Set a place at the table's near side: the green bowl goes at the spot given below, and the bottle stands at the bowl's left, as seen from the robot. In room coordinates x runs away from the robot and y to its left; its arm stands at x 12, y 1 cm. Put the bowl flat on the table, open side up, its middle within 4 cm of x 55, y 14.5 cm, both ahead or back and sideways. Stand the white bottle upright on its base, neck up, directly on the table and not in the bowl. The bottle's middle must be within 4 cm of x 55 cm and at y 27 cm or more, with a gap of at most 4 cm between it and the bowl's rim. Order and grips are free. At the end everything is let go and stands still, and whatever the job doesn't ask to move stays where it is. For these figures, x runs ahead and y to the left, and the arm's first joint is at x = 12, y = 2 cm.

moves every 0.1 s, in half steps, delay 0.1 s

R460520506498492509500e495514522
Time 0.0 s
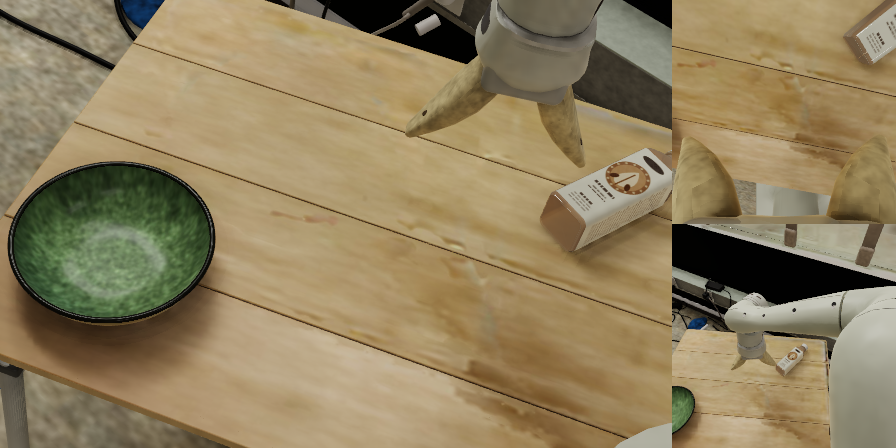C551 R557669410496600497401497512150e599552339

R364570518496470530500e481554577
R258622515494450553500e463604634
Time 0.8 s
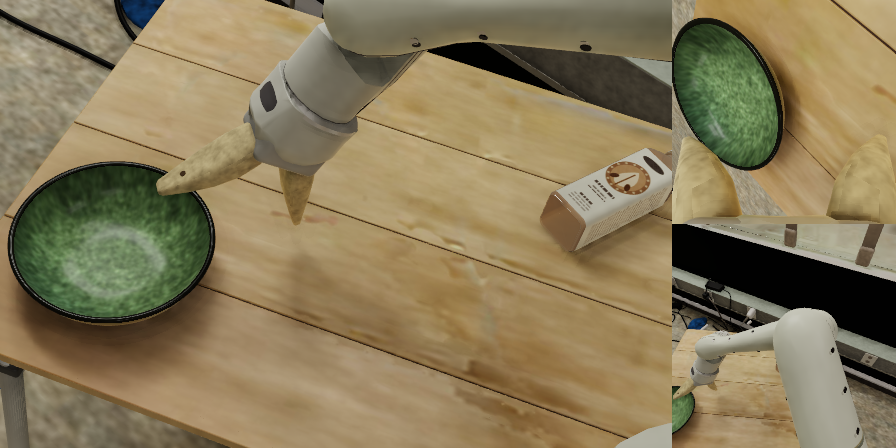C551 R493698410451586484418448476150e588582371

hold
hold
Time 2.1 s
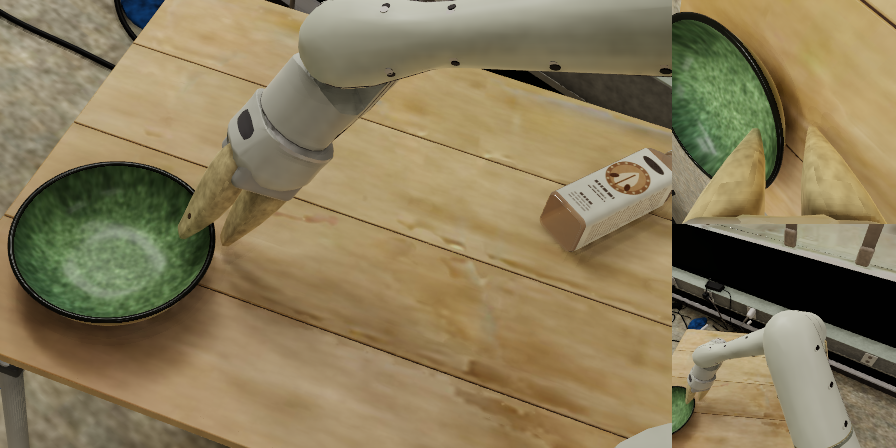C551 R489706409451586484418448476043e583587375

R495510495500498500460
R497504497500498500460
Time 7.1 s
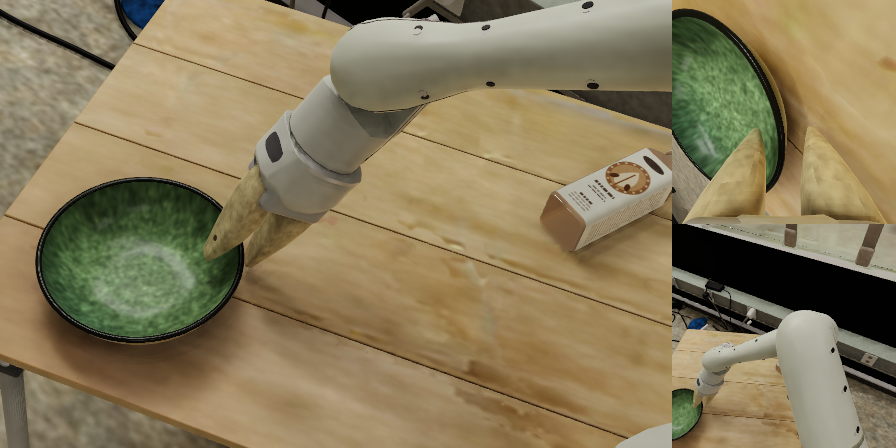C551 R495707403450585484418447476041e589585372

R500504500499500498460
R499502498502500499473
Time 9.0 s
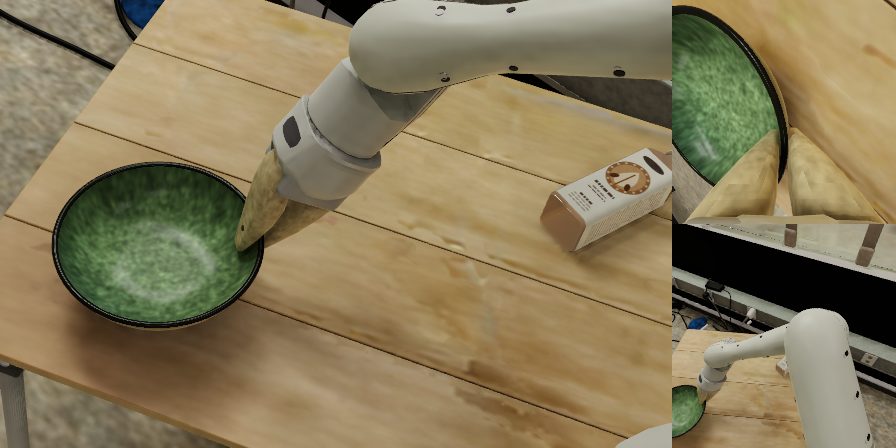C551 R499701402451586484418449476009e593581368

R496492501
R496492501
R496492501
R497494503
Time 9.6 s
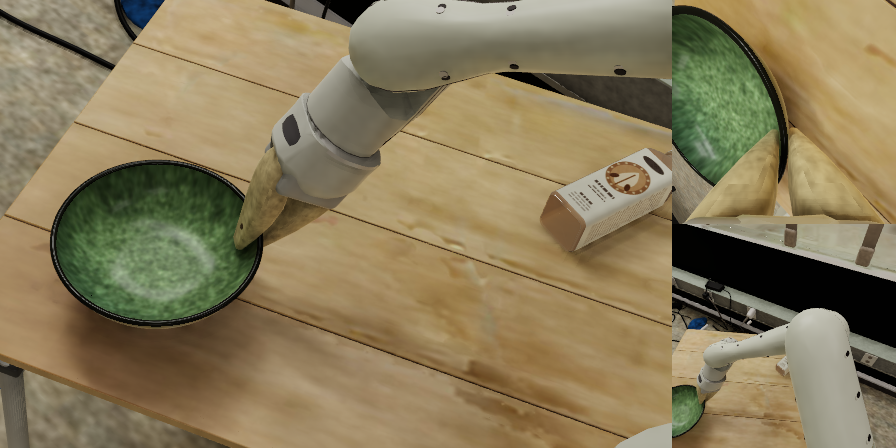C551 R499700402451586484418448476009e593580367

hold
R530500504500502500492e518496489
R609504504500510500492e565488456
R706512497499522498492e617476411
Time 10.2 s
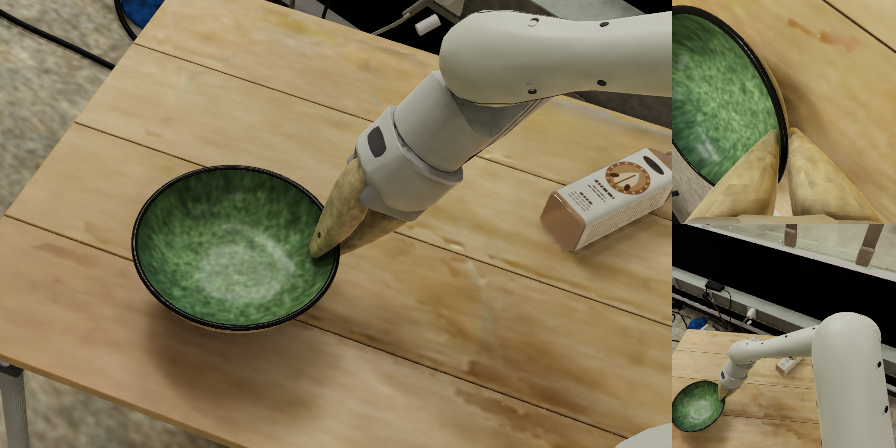C551 R518701402449585486417448480009e604578359

R733510434499532498492e609472359
R650506448500522500492e567480402
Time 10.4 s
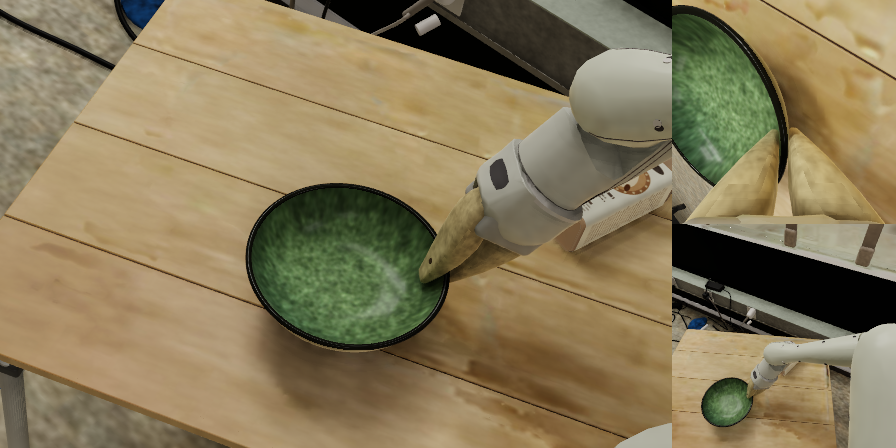C551 R551703396448585493415448492009e620575342

R562502475500510500492e526492456
R513500494
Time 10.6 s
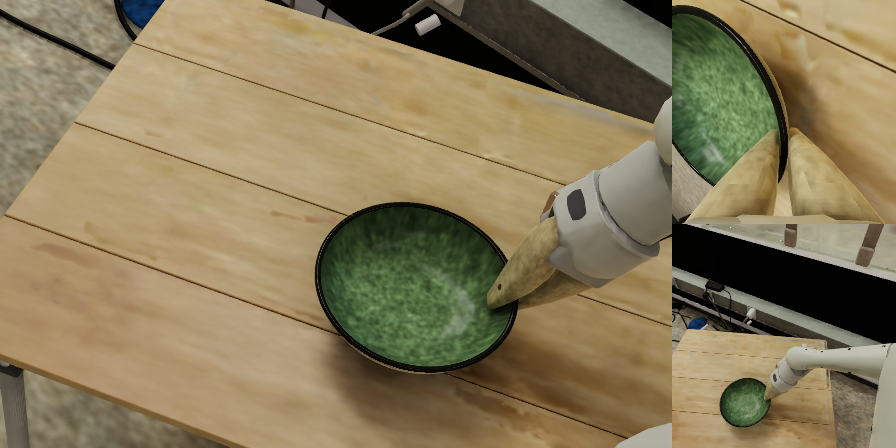C551 R564703391448585497415448497009e626573334

hold
hold
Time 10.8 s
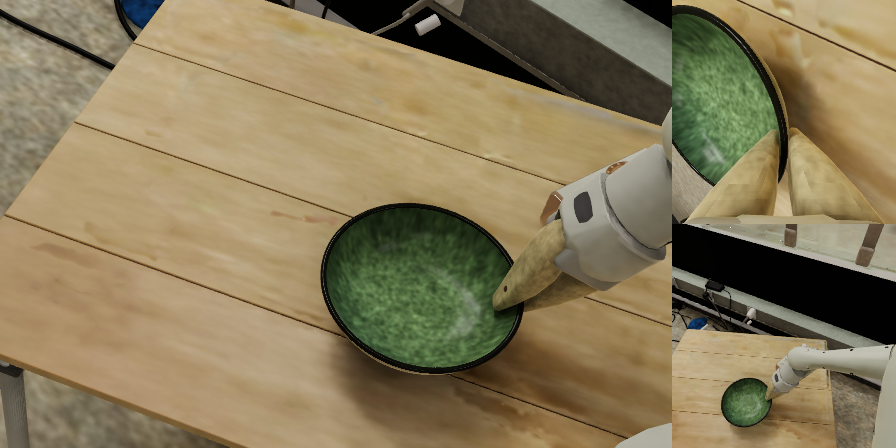C551 R564703391448585497415448498009e627573333

hold
R502514499
R502524499
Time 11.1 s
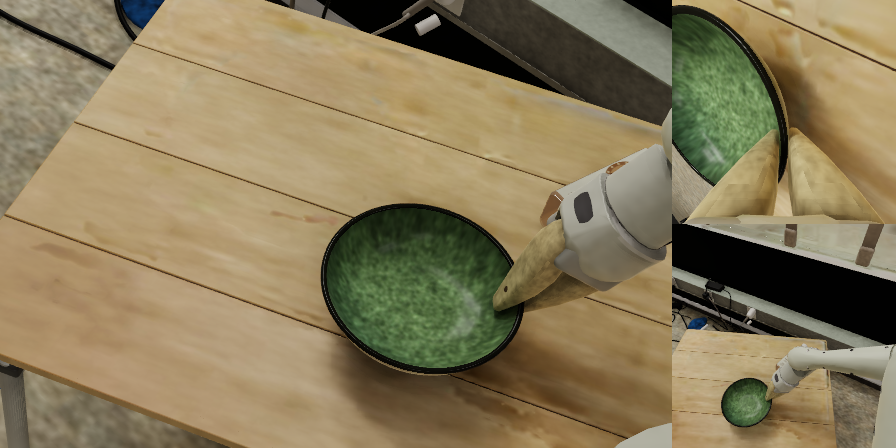C551 R564703391448585497415448498009e627573333

R501526498
R499518498
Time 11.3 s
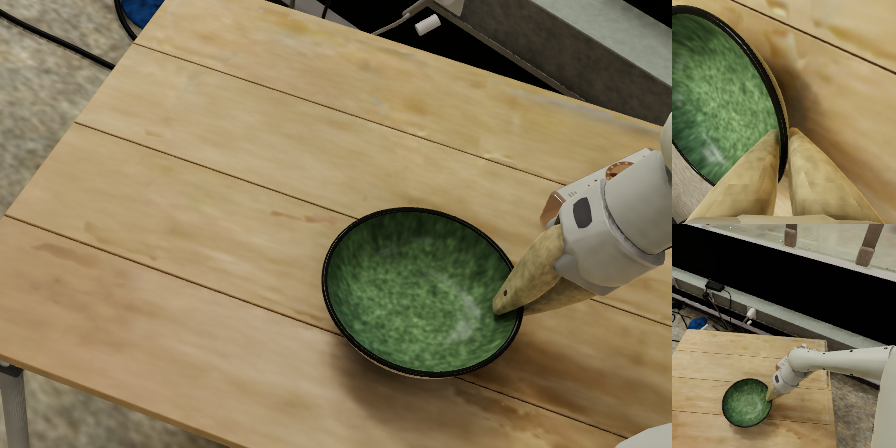C551 R565705391448585497415448498009e627574333

R498514501
R498510501502500499533
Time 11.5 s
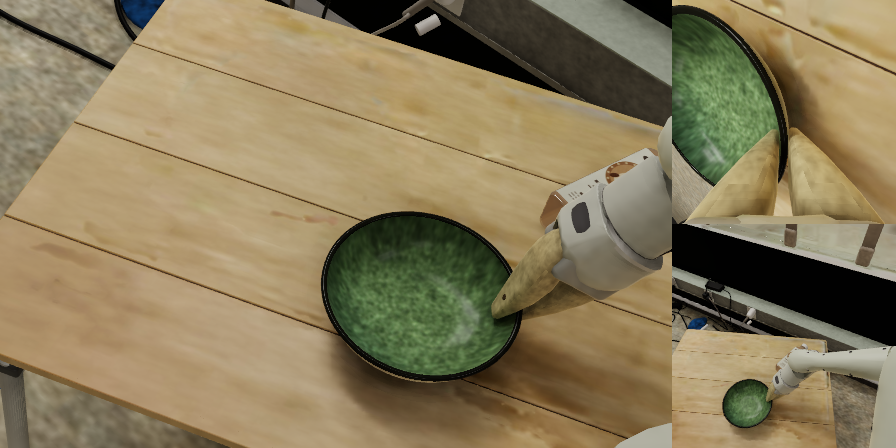C551 R565707391448585497415448498009e627575334

R498506501502500499533
R501504496500500500525
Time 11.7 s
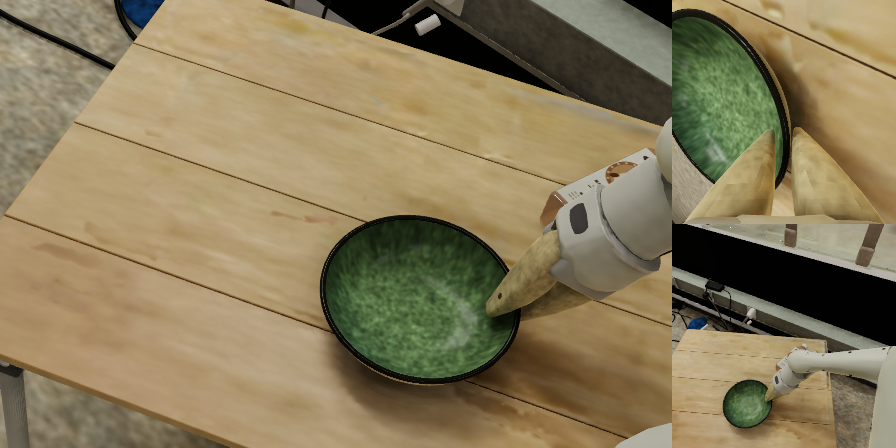C551 R564707391448585498415448498026e627575335

R501504496498500501506
R501504496
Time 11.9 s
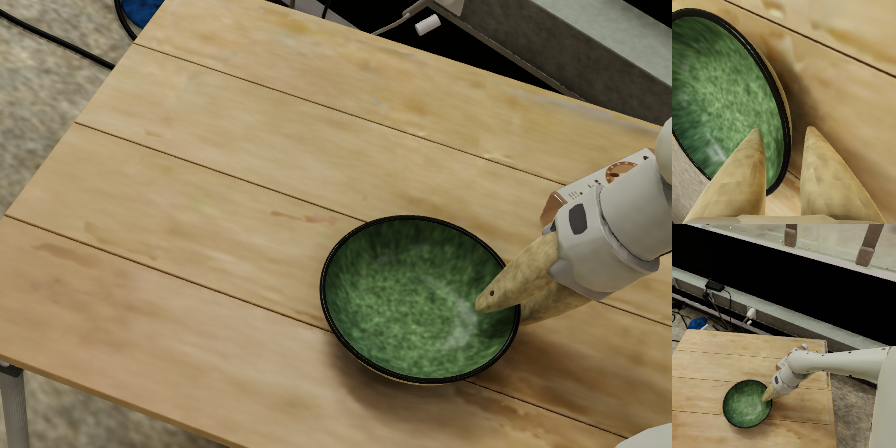C551 R564707391448585498415448498041e627575335

R501506498
R501506498
R514484496
R526464495
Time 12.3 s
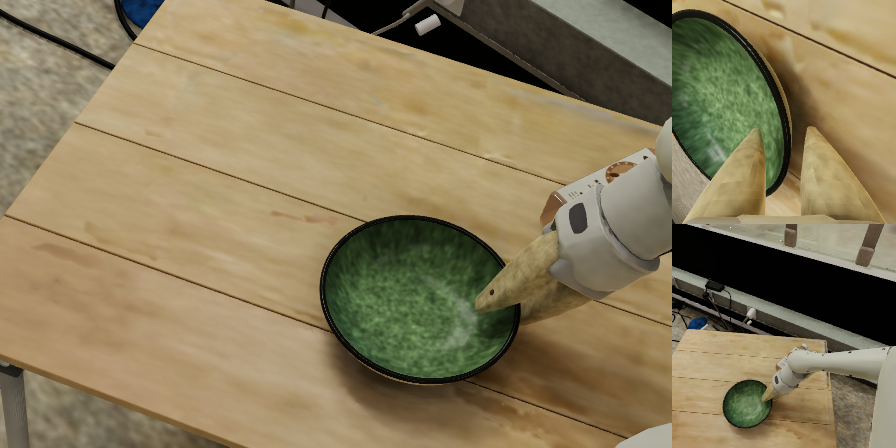C551 R564707391448585498415448498041e627575334

R544436501501500498540
R554420500501500498540
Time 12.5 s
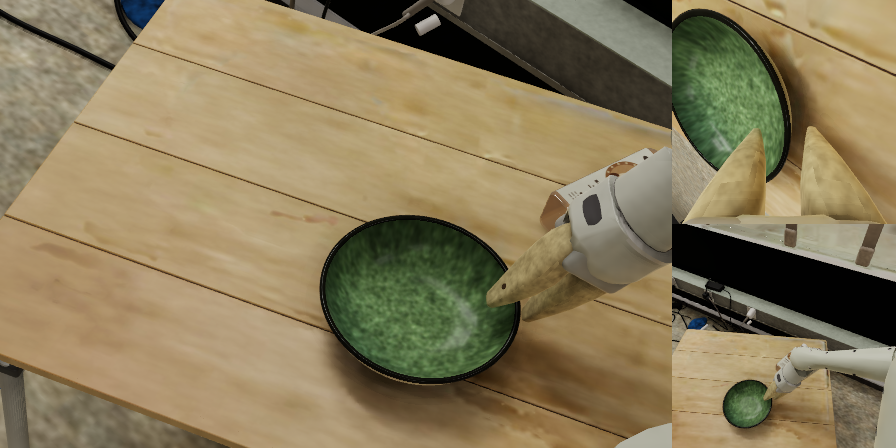C551 R567702391448585497415448498048e628573330

R536448503502500499540
R515486502500502500531
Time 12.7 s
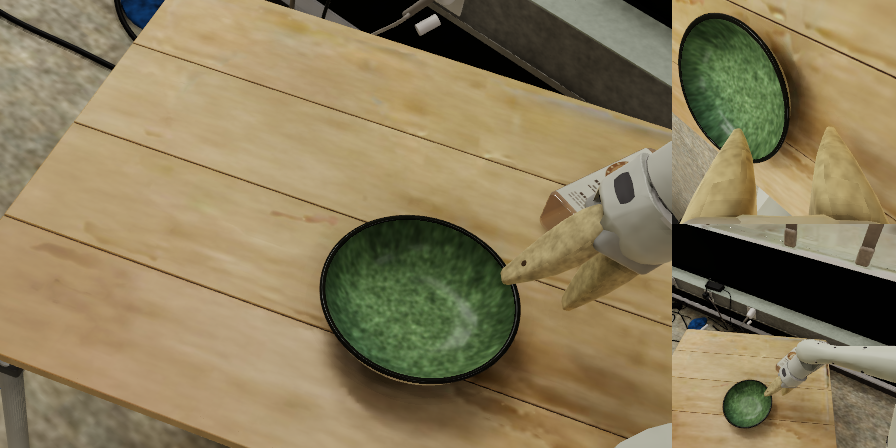C551 R572694391448586498414448497080e628569325

R501504498498500501519
R501504498498500501507
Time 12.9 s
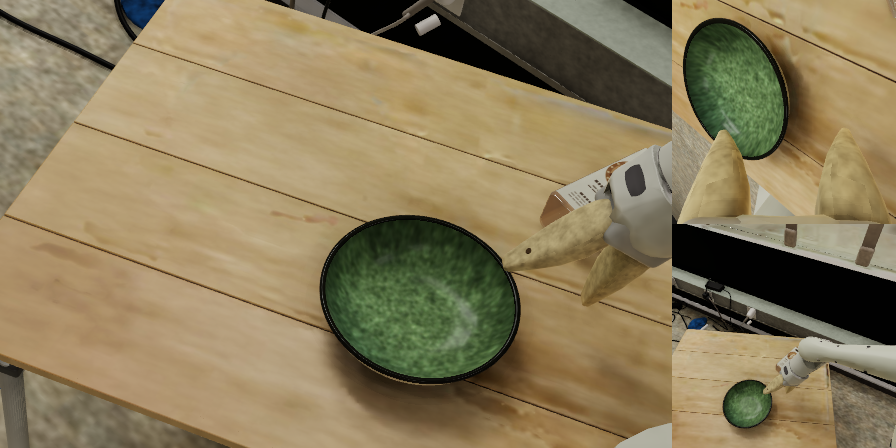C551 R573693391448586498415448497099e628568324

R501506496
R501506496
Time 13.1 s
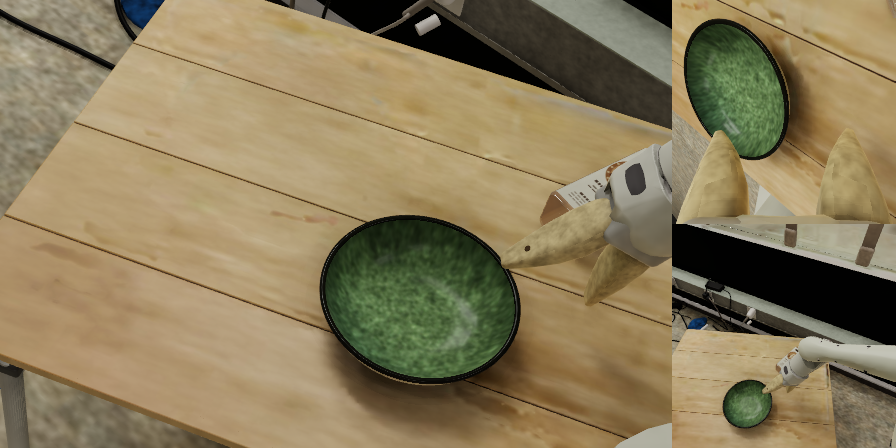C551 R573693392448585498415448498105e628569324

R501506496
R503506497
R503506497
R501504498
R501504498
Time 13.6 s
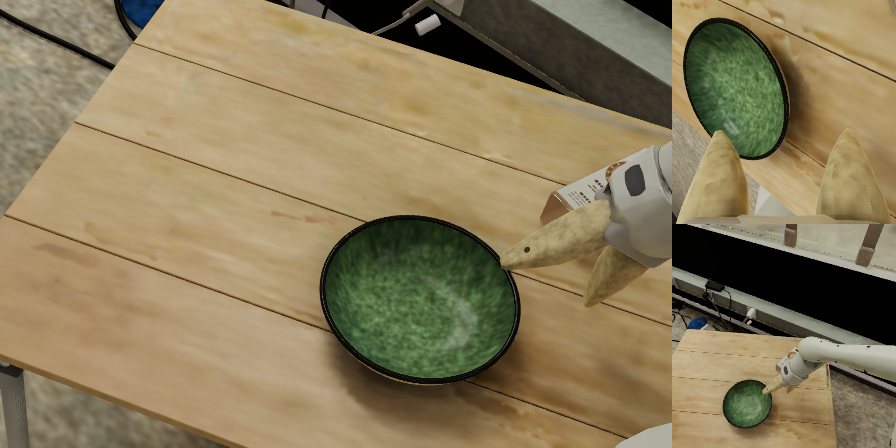C551 R573693391448585498415448498105e629569324

R501504498
R501504498
R501504498
R501502498
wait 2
R503500505498502499500e499502504
R508500523494508500500e500510516
R514500546487514499500e500524533
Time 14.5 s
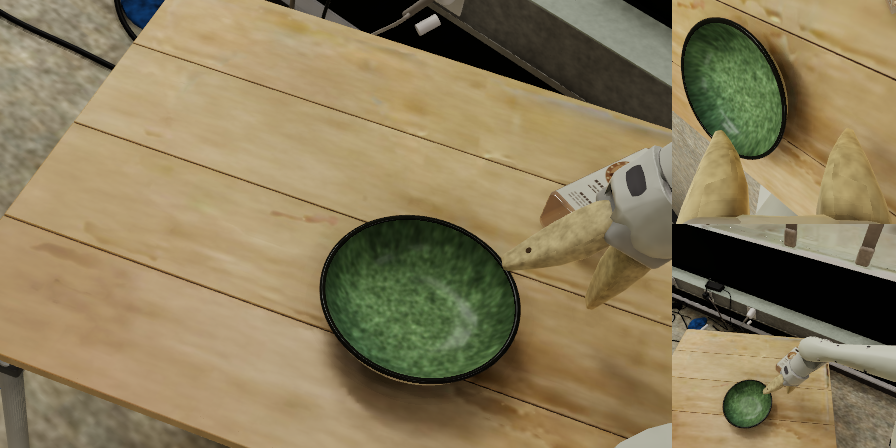C551 R573693392448586497414448500105e629569325

R523502564479522499500e500536548
R532504581473528499500e499548560
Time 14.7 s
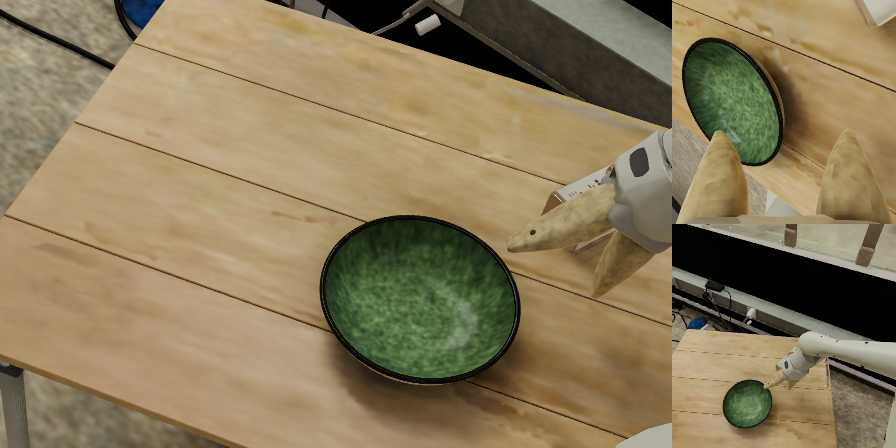C551 R576693397448585496415449509105e629572328

R543508590470532496500e496556569
R549510592467536492500e493562574
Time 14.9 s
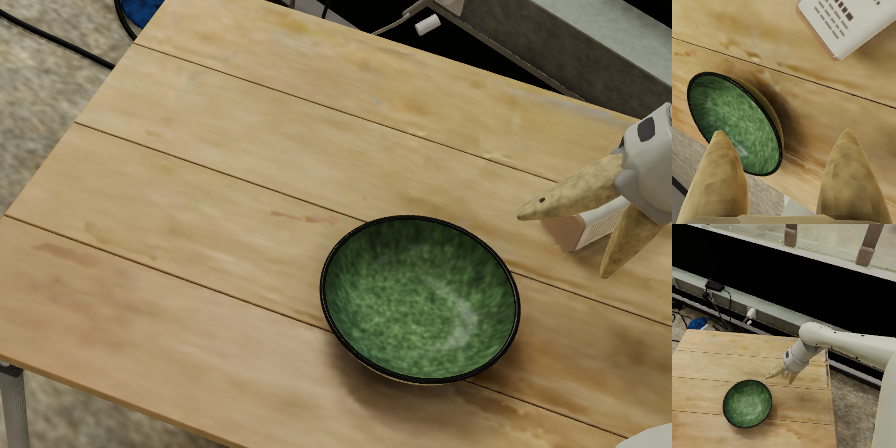C551 R580693405448585492416451524105e629577334

R555512591464538491500e487568576
R560514585464538489500e483572577
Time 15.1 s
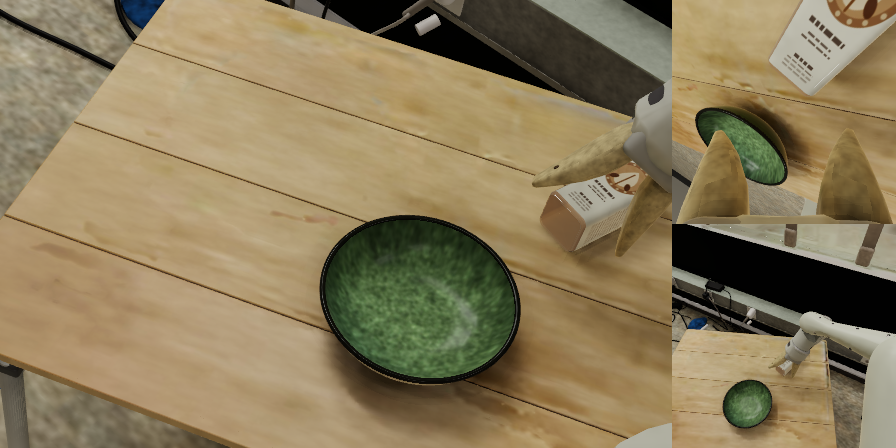C551 R584693412449586489418456538105e628581340

R561516575465538485500e480572574
R559516565466538482500e478570566
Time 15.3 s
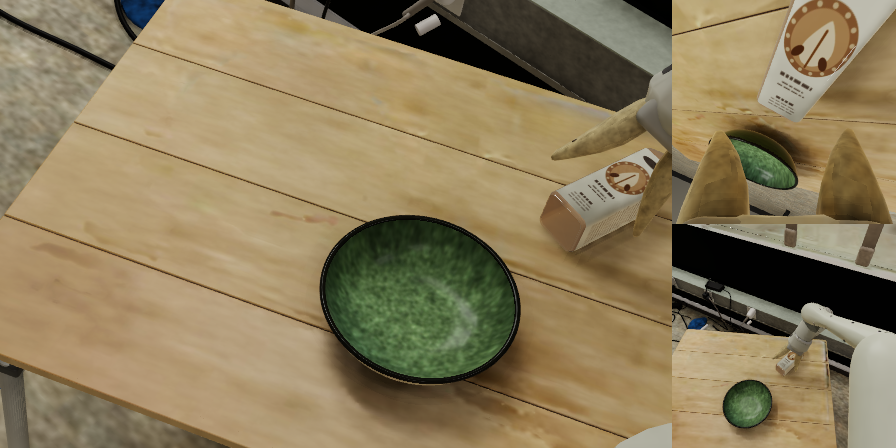C551 R590694421451586485424466555105e627588347

R554514554471534483500e477566560
R547512543475530484500e477560552
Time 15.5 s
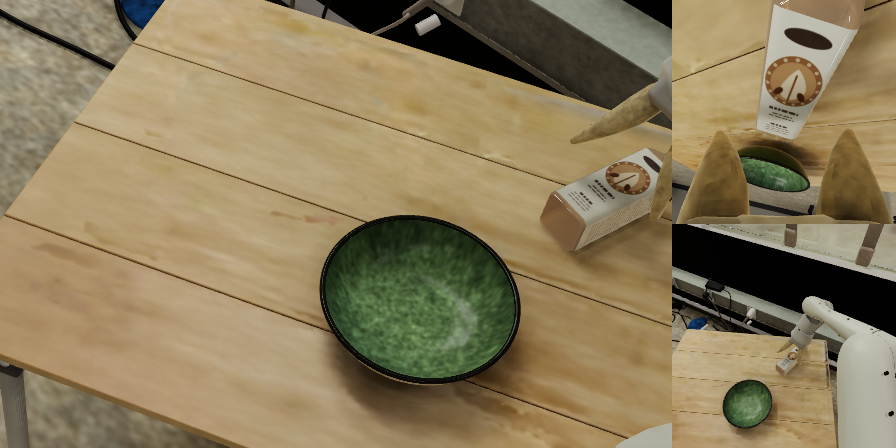C551 R598695428455587480433482572105e624597355

R540508533477526485500e478550543
R527506522484518488500e482540532
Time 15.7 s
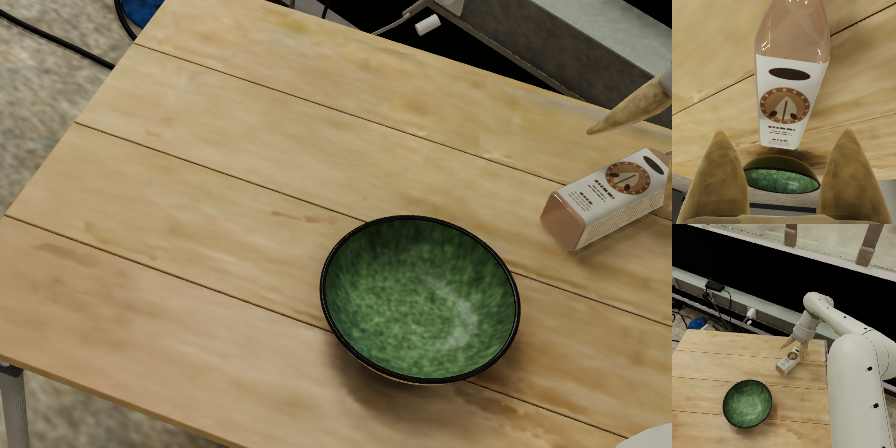C551 R602695431457587477439490578105e623601359

R512504513492510492500e488524518
R502502506e494510508
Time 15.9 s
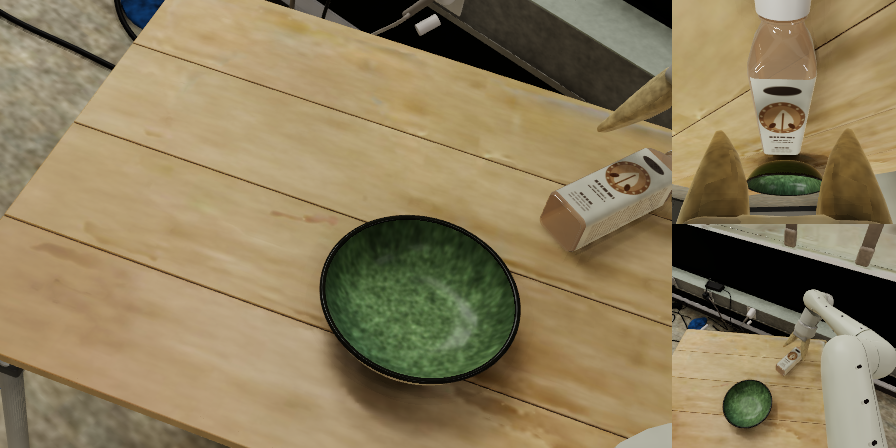C551 R606696434459588475444498583105e621605362

R499500502
hold
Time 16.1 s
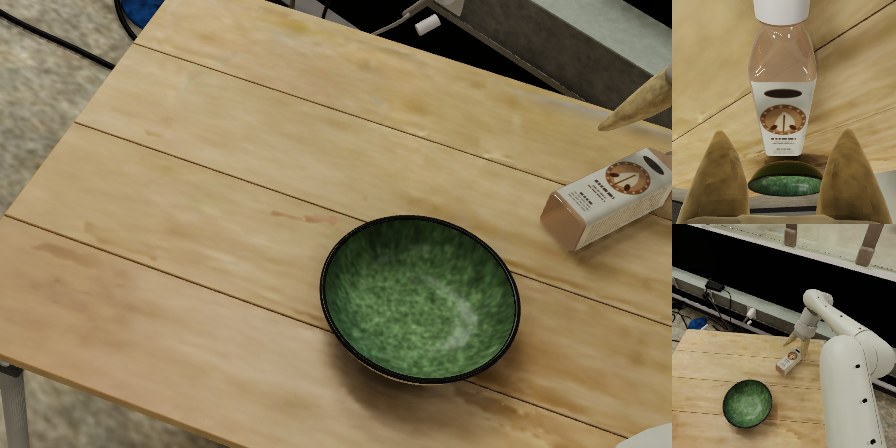C551 R606696434460588475446500584105e620606363

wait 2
R498512501
R500524500
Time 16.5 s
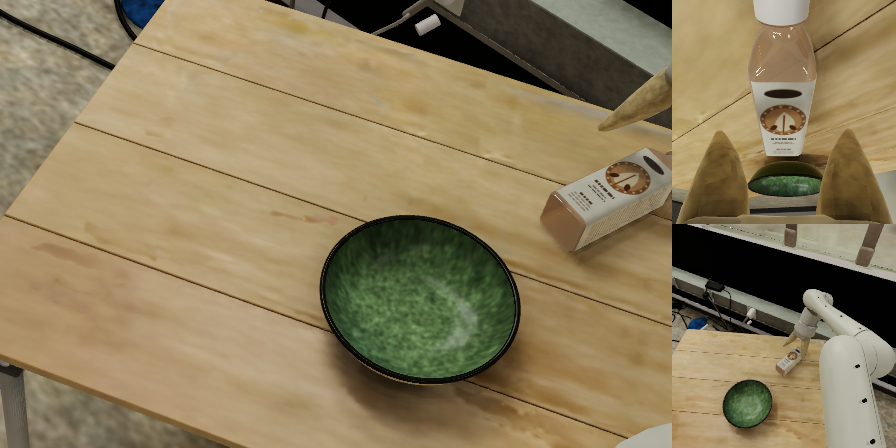C551 R606696434460588475446500584105e620606363

R500530500
R500532500e487504514
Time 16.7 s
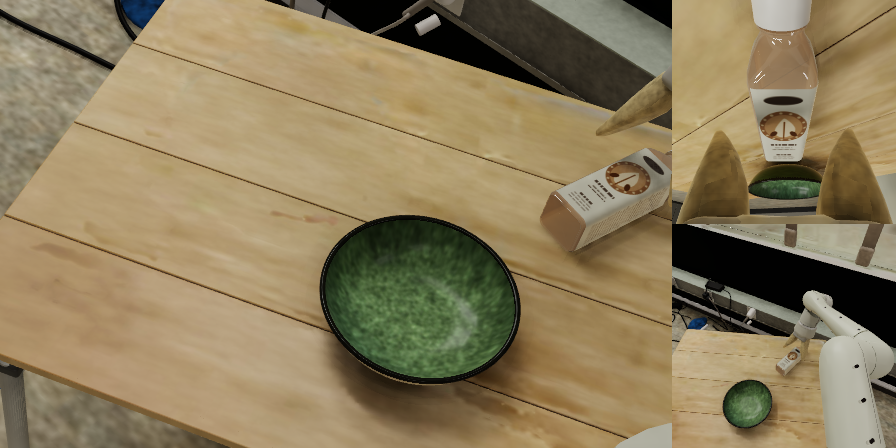C551 R606699434460588474446500584105e620607363

R500532500e484500517
R501524498
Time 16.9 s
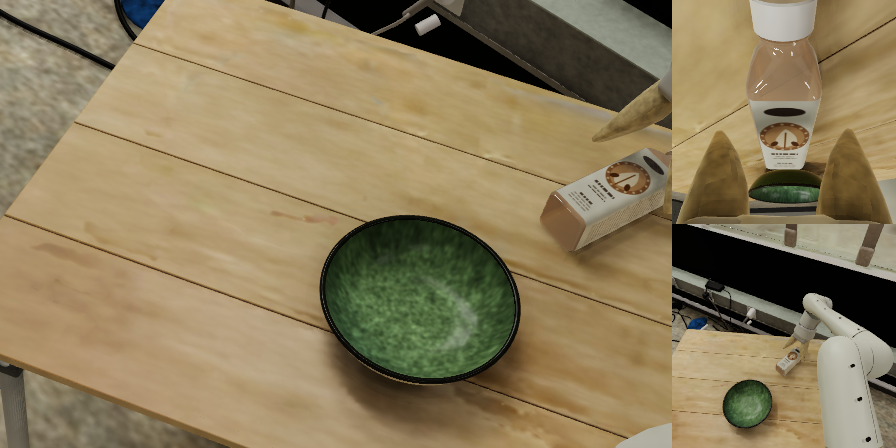C551 R606701435459588475446499584105e620608364

R499520498
R500518500
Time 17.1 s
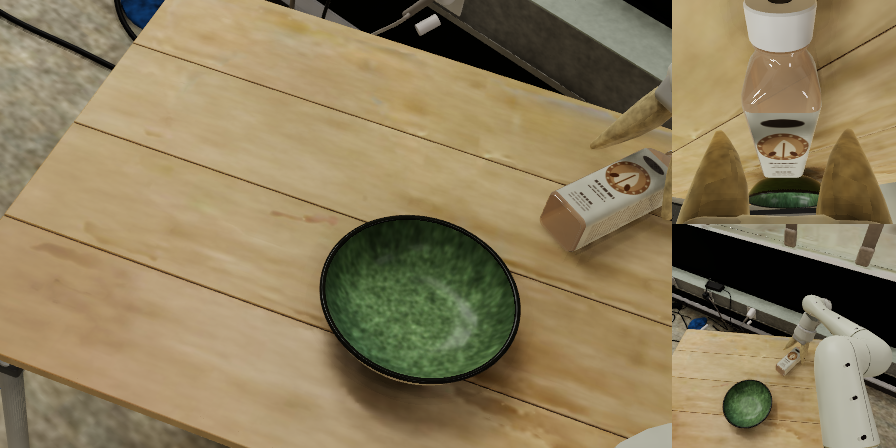C551 R606703434460588475446500584105e619607365

R500512500498500501460
R501504502498500501460e490496509
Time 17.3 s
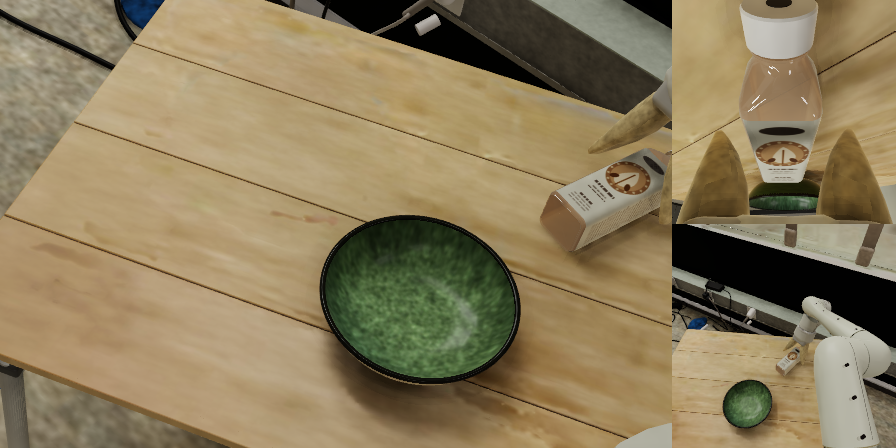C551 R606705434460588474446500584105e619608365

R498502501500500500460e489492507
R500502500499500498460
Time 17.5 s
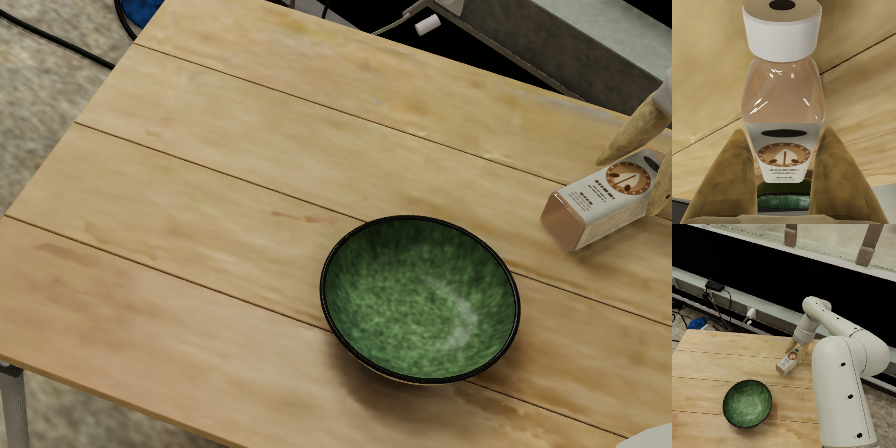C551 R606705434459587474446500584072e618609366

R500502500500500500460
R500502500500500500460
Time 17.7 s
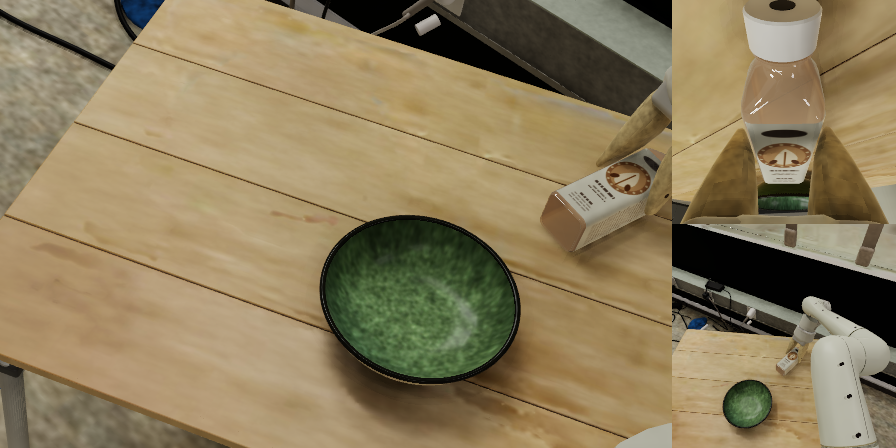C551 R606705434459588474446500584069e617608367

R500502500500500500460
R500488500504496501490
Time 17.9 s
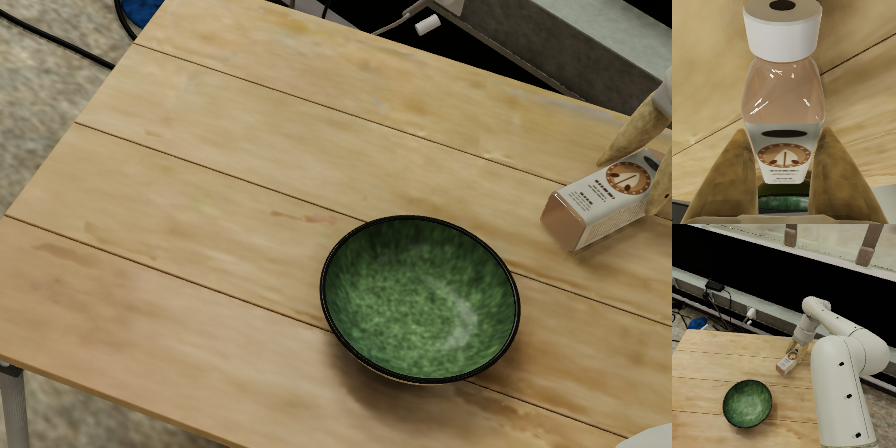C551 R606705434459588474446500584069e617608367

R498476499507494502490
R484454496517484508490
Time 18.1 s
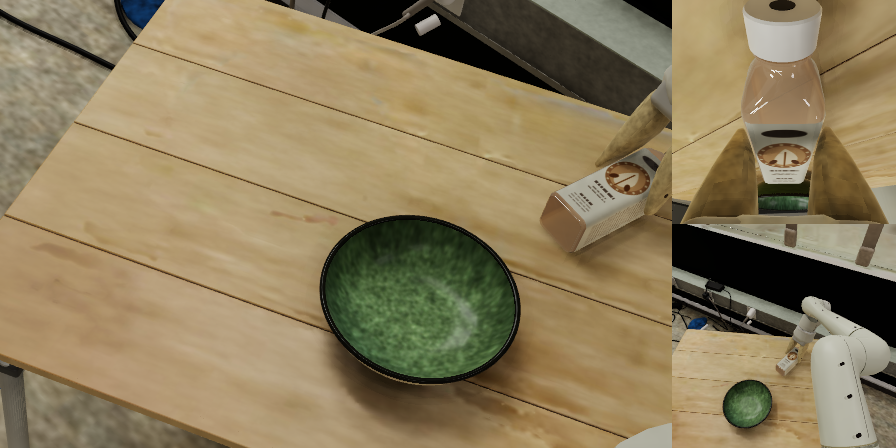C551 R606705434459588474444499583069e618607366

R473442493523476510490
R457434485526474512490e510420454
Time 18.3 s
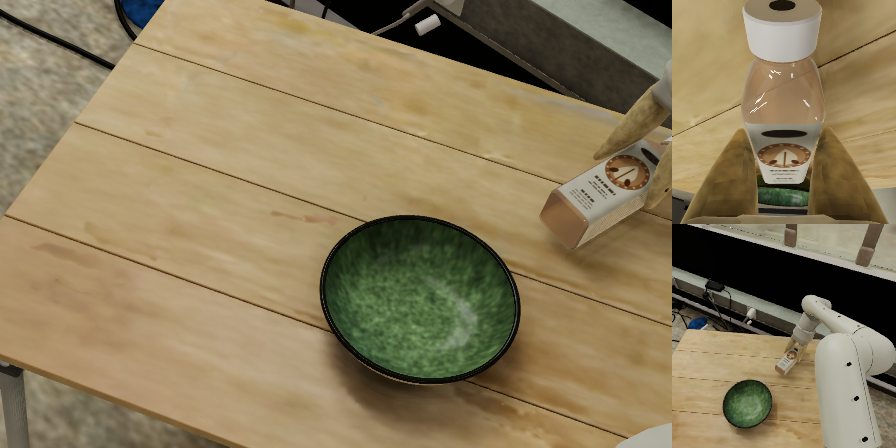C551 R603701434458588477439492578069e619602363

R445434479526474512490
R438432477526474512490
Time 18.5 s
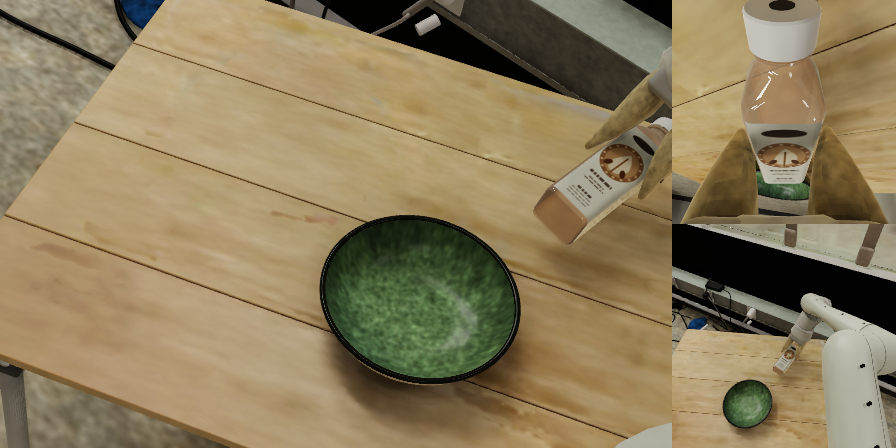C551 R598695432457588481432482571069e620595359

R439432479526472514490
R438432477526472514490
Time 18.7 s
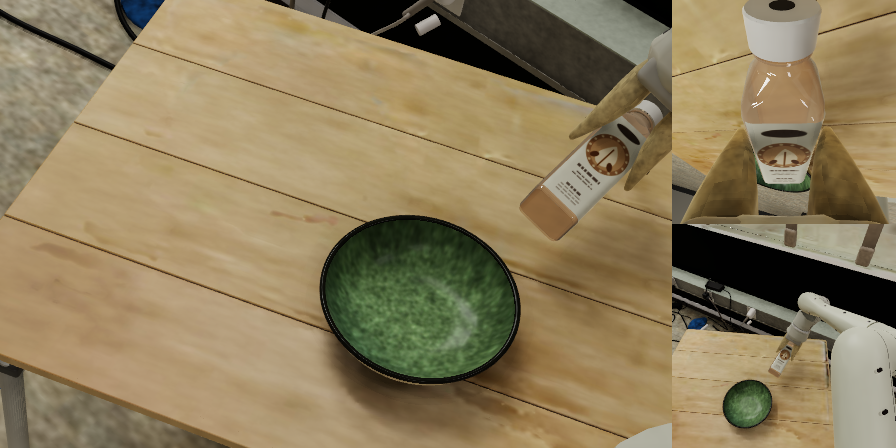C551 R592689430454588484426472561069e621588354

R440434477528474511490
R440434477528474511490
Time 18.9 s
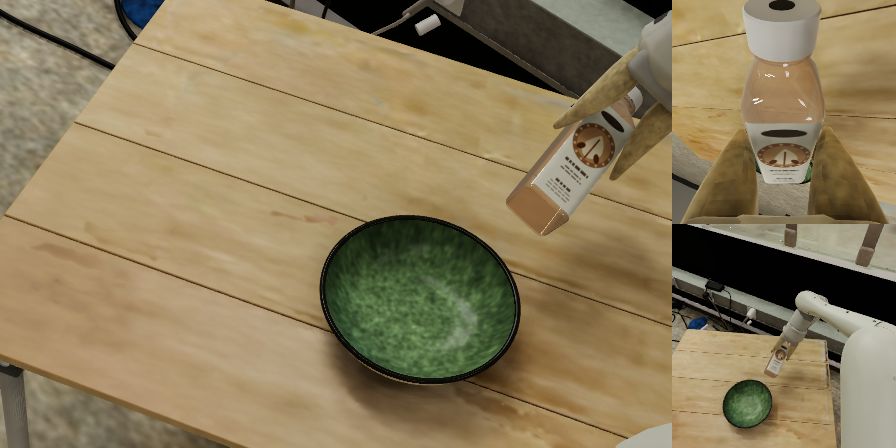C551 R585683427452587488422463551069e622583349

R440434477526474512490
R438436477526472512490
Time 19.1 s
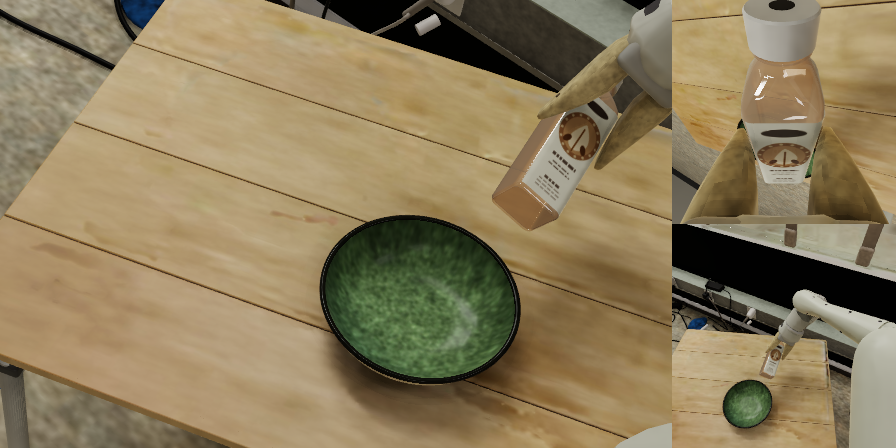C551 R578677425449586491419456539069e623579344

R438436477526472512490
R438436477526474512490
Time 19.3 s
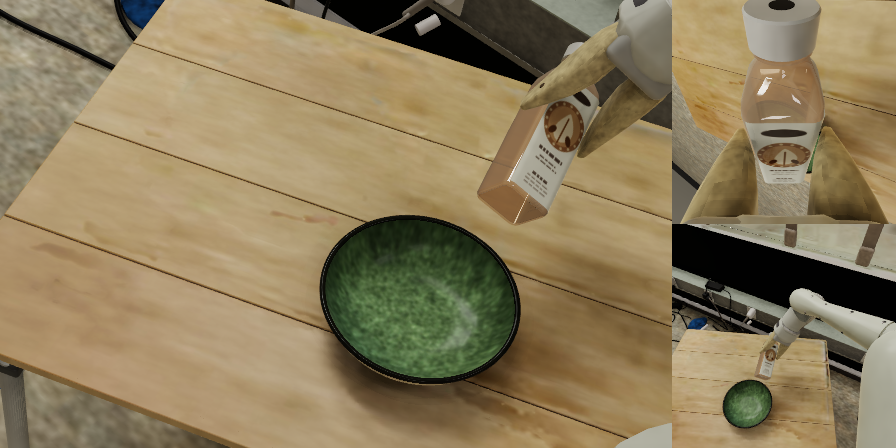C551 R572671423446584493418449526069e624576340

R438436477526474512490
R438436477526474512490
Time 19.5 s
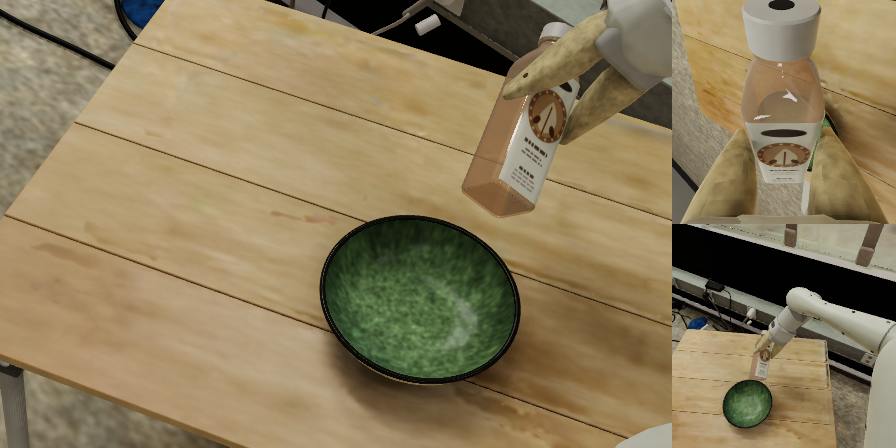C551 R565665420443582496418444513069e624573336

R436438478526474512490
R463462487517484508490
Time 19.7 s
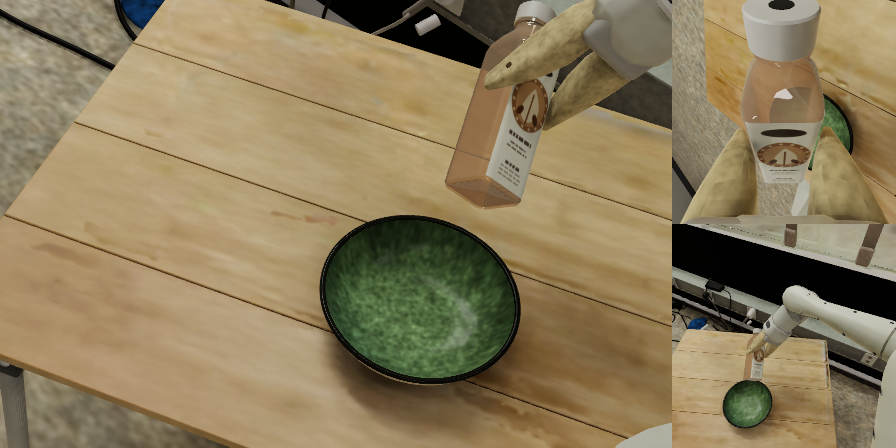C551 R560660419441581497419441502069e624572334

R490484494505496503490
hold
